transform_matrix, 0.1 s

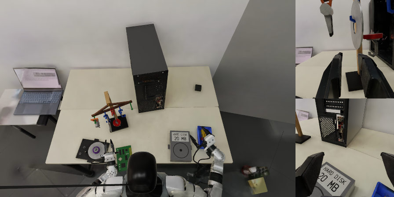R 280 -297 186, 85 52 -8, 52 -85 4, 81. L 245 214 160, 94 18 28, 21 -97 -9, 22. Camera -83 -37 1147, 53 2 -85, -1 -100 -3
right matrix: 0.045 0.523 0.851 0.280 0.075 -0.851 0.519 -0.297 0.996 0.040 -0.078 0.186; gripper: 0.081
left matrix: -0.260 0.212 0.942 0.245 -0.143 -0.973 0.180 0.214 0.955 -0.088 0.283 0.160; gripper: 0.022

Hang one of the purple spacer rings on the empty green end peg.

right matrix: 0.047 0.523 0.851 0.280 0.075 -0.851 0.519 -0.296 0.996 0.040 -0.079 0.185
left matrix: -0.099 0.128 0.987 0.238 -0.101 -0.988 0.118 0.232 0.990 -0.088 0.110 0.149; gripper: 0.036
